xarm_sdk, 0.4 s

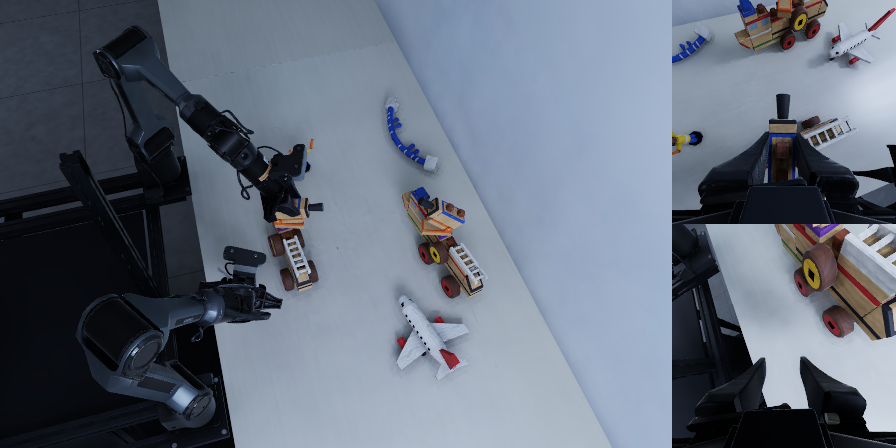R 131 -92 77, 2 54 -84, 90 -38 -22, 45. L 275 30 173, 47 -17 -87, -31 -95 2, 31. Camera 180 -662 1129, 15 54 -83, 97 -26 0
right.set_servo_cartesian([130.8, -92.2, 77.1, -165.2, -29.3, 59.5])
right.set_gripper_position(382)
left.set_servo_cartesian([275.3, 29.8, 172.8, 178.9, -30.1, -17.7])
left.set_gripper_position(264)

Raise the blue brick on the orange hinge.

right.set_servo_cartesian([130.8, -92.2, 77.1, -165.2, -29.3, 59.4])
right.set_gripper_position(389)
left.set_servo_cartesian([262.5, 29.1, 184.0, 178.2, -43.1, -17.2])
left.set_gripper_position(174)
